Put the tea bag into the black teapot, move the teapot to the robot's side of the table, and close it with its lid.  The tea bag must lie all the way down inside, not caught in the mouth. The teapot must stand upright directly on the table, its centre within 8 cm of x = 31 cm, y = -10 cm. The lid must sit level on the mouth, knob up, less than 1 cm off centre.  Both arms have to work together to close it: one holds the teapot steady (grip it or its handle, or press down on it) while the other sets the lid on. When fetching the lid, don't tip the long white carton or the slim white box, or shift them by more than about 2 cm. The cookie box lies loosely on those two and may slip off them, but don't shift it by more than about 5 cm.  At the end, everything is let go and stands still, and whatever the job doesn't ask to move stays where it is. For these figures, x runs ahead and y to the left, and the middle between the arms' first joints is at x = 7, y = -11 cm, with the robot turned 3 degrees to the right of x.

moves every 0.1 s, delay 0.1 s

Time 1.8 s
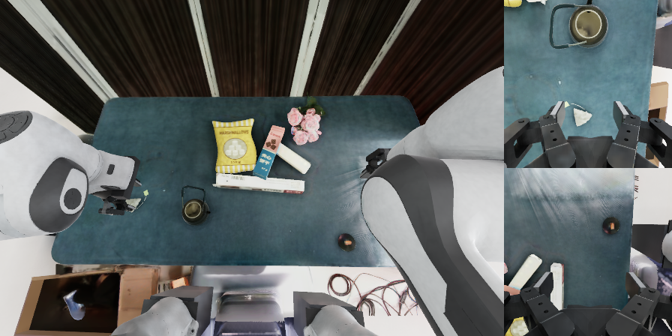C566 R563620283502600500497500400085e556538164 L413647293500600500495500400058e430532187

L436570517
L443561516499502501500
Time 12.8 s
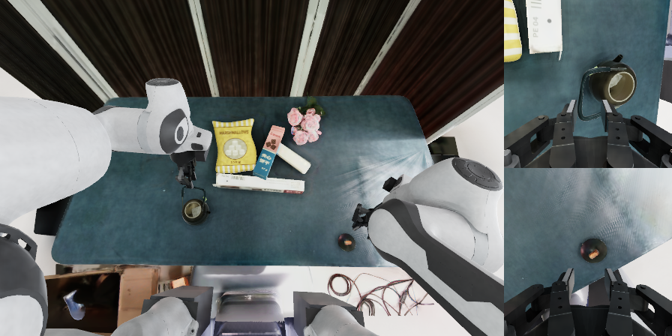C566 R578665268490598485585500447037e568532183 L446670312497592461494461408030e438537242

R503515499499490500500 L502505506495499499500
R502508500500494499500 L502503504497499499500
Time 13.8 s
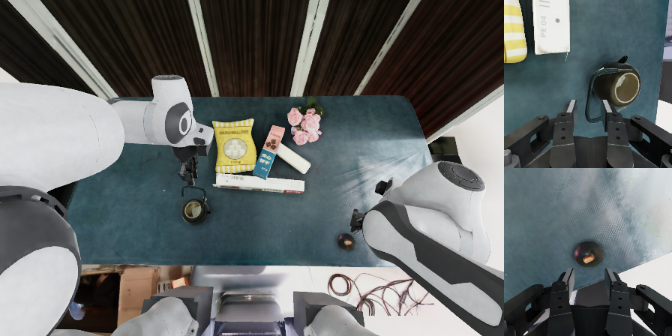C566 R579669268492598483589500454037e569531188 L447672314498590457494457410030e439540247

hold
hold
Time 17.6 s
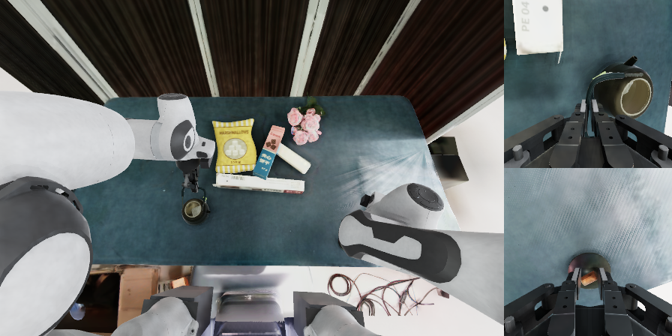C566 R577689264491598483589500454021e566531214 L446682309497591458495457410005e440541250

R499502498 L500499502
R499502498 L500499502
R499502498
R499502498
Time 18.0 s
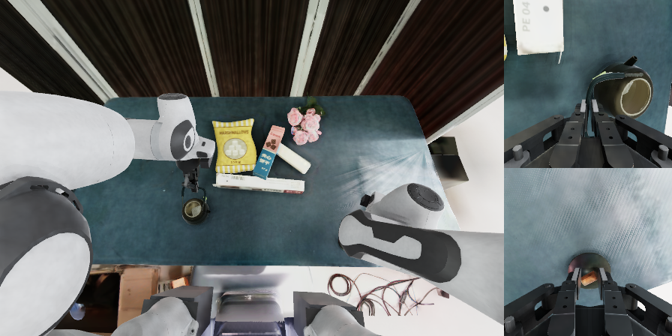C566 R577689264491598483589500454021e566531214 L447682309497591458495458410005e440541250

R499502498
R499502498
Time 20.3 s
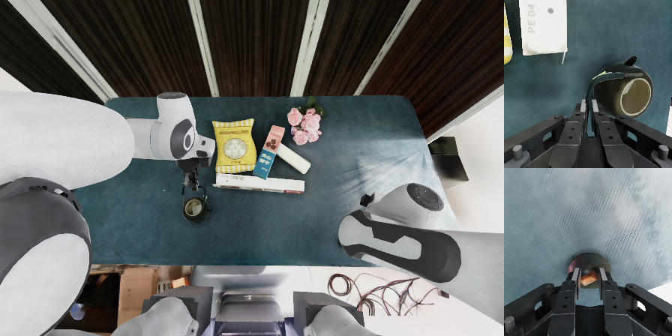C566 R577688265492598483589500454021e566530213 L447681311498593463495463407005e439540247

R459451506500513500490 L506454482533492496495
R448444508500518500490 L510445473536487497495
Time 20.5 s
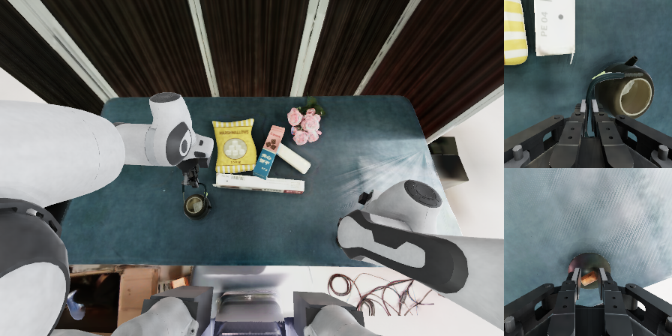C566 R572684266491598483587500450021e567530207 L447677312501597476496476403005e438536239

R437446509501524500490 L519446463534479499495
R430451508501529500490 L527450456531473500495
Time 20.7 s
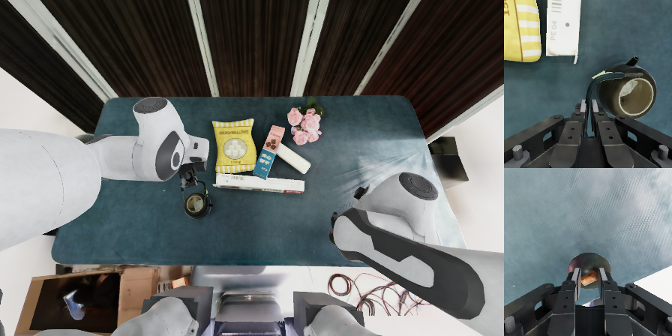C566 R563676269489598485581500442021e567530199 L449669310503600492505492400005e436532226

R423460507500535500490 L535465451522467501495
R420468505499539500490 L537477451514463501495
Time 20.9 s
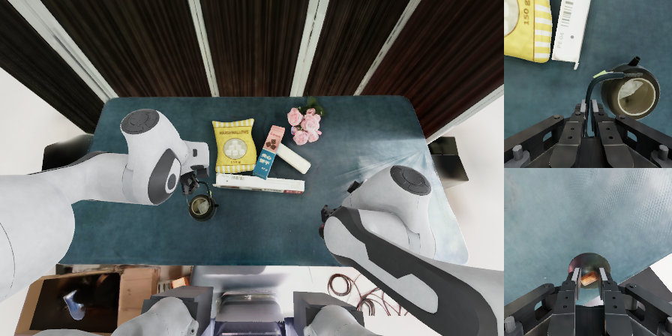C566 R552670272486598488571502429021e567530193 L454663304504600503521502402005e435529212

R420476503498543500490 L536496456504461500495
R421482502498546500490 L534510462496461497495
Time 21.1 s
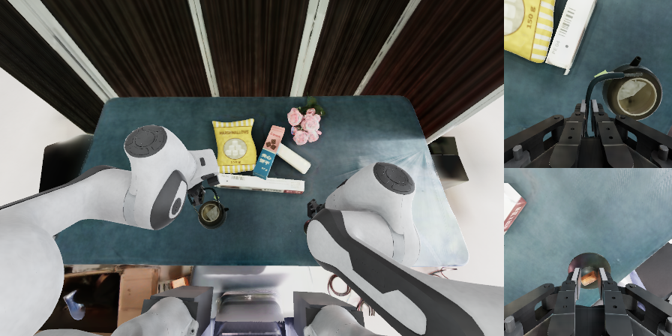C566 R539667273483598490555501417021e566530190 L461661297502600506540505408005e435529204

R422488505499549499490 L529526468489465493495
R421492506499550499490 L525537473485469490495
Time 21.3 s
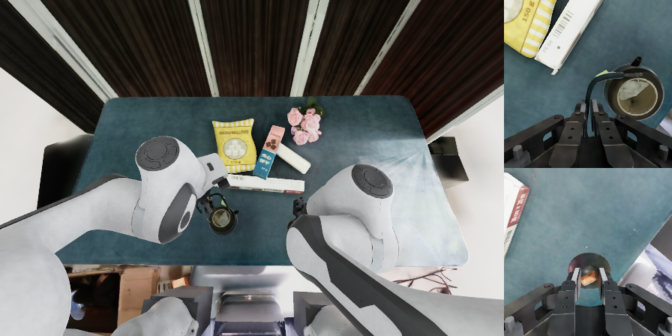C566 R526665273481598494534501406021e565530190 L466663292505600502556499417005e436529203

R423497506499547499490 L518542481486477491495
R424501506498544499490 L512544487488483492495
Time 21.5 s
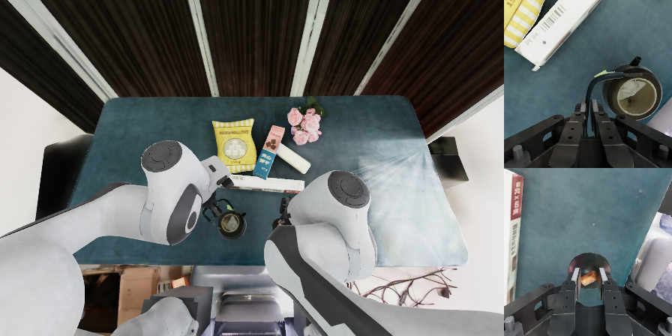C566 R514664273480598499510501400021e562530191 L469668288511599495567488426005e437529207

R433505506498535499490 L508537496492489495495
R440507506498527499490 L505530503496493496495
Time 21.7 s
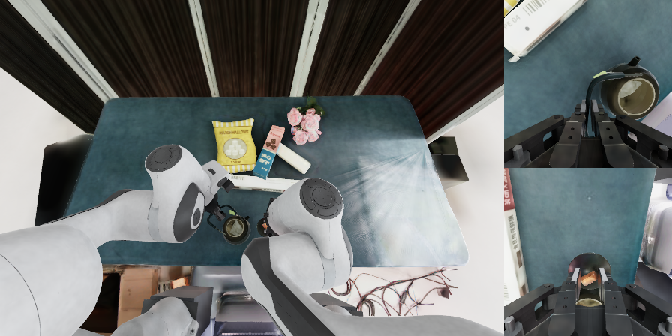C566 R504665273481598503491501400021e558529194 L471674285515598488571481433005e438529213

R451509507498518500490 L502521506499497498495
R459509507499511500490 L501515507
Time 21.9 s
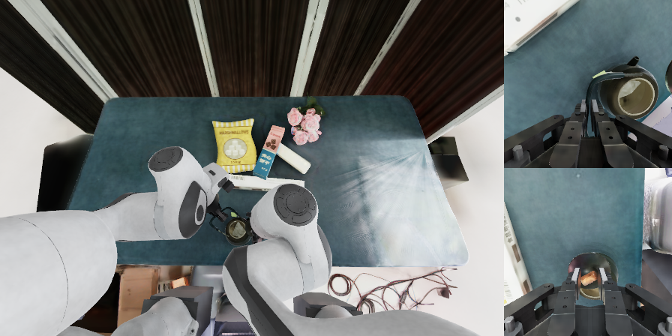C566 R498666273481598504483501401021e555529197 L471676285517598486573478435005e439530217

R470507506499507500490 L500509507
R477504506499505500490 L500506506
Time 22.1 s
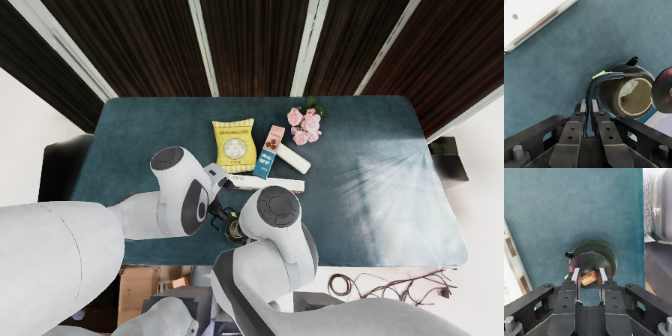C566 R492667273482598505479501402021e552529201 L471678285518597485573477436005e439530220

R485501505499503500490 L499504505503500500495
R490498505 L499504505503501500495
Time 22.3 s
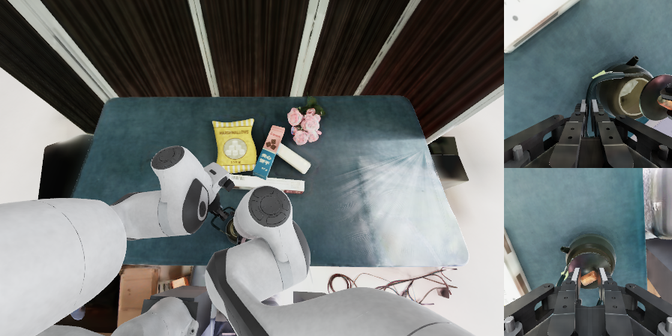C566 R489669274482598504477500403021e550529204 L472678285518597485573477436005e439530221

R493497504 L498504504503501500495
R495496504 L499504504503501500495
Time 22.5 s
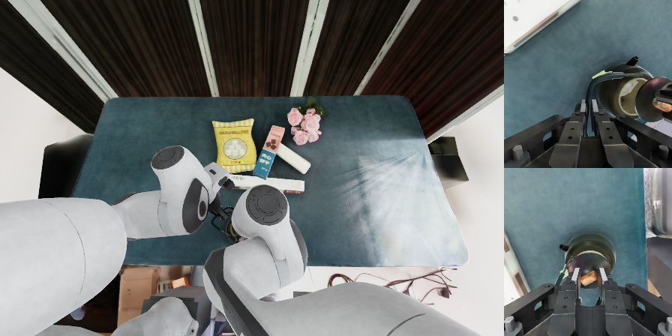C566 R489669274481598504477499403021e549530205 L472678286518597485573477436005e439530221

R495496503 L499504503
R495496503 L498503501
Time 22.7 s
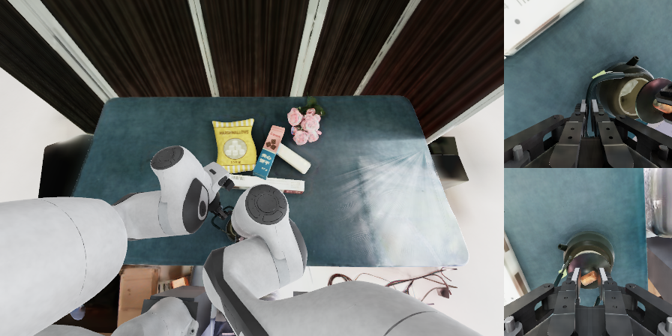C566 R489669274481598504477499403021e549530205 L472679286518597486573477435005e440531221

R496496503 L498503500
R499498502 L498502499
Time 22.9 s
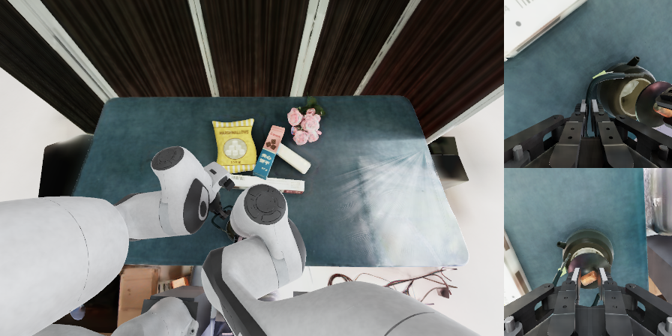C566 R487668274481598504476499403021e549530205 L472679287518597487572478435005e440531222

R501499502 L498502499
R503500502 L498501498
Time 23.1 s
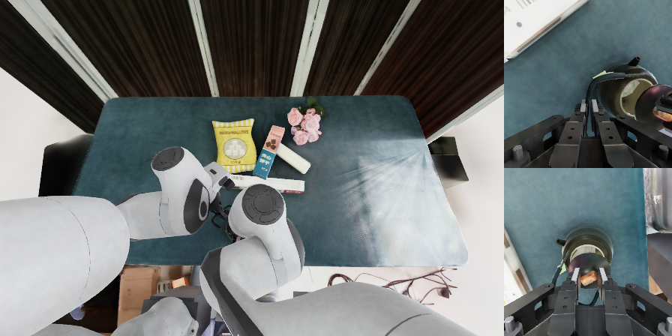C566 R487668274481598504475500403021e549530205 L472679287518598487572478435005e440531222

R503500501 L498501498
R503500501 L498500498
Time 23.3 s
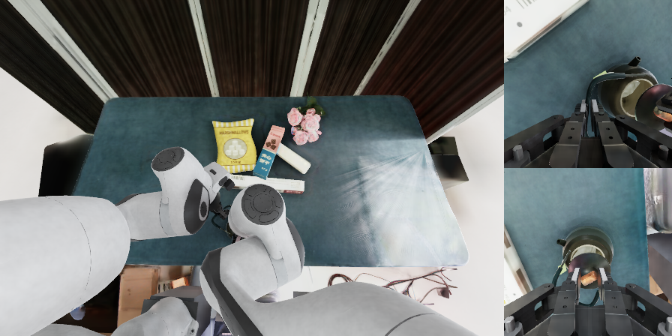C566 R487668275481598505475500403021e549530205 L472679287518598488573478435005e440531222

L499500498
L499500498
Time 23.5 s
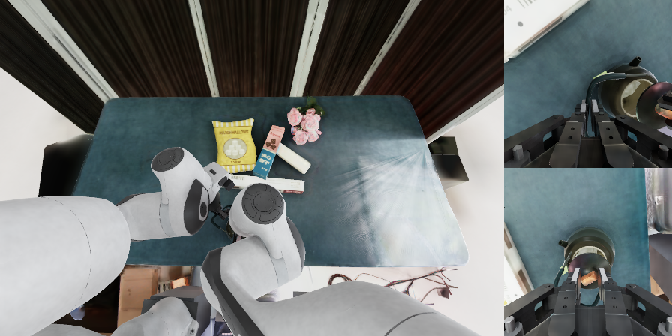C566 R487668275481598505475500403021e549530205 L471679287518598488573478435005e440531222

hold
hold
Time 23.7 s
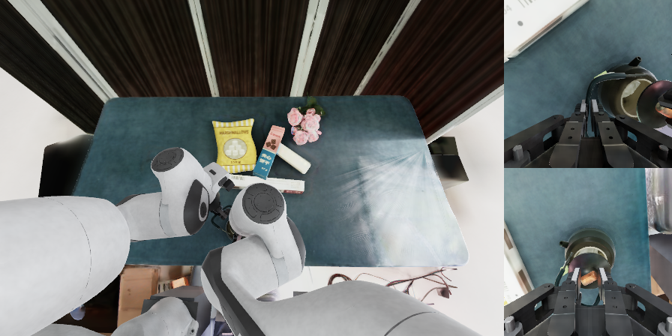C566 R488668275482598505475500403021e549530205 L471680287518598488573478435005e440531222

hold
hold
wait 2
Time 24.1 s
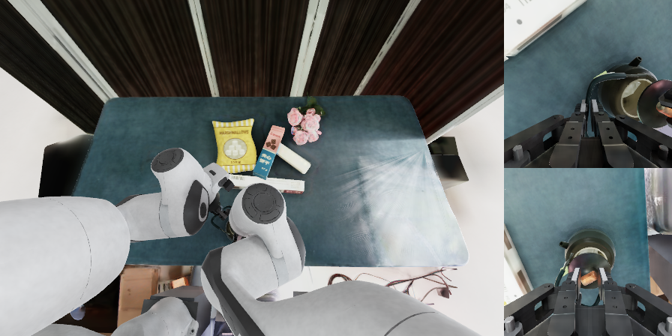C566 R488668275482598504475500403021e549530205 L471680287518598488573478435005e440531222

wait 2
R499504500
R498508500
R498514500
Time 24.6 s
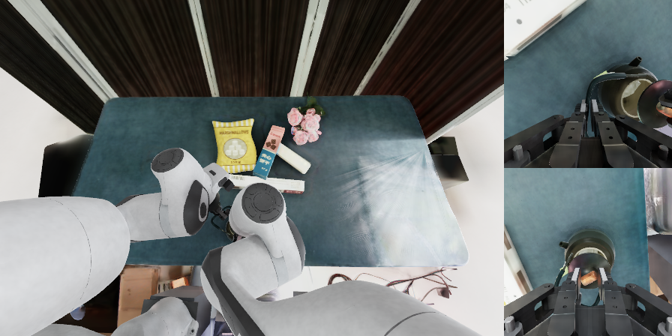C566 R488668274482598504475499403021e549530205 L471680287518598487573478435005e440531222

R496519501
R496519502
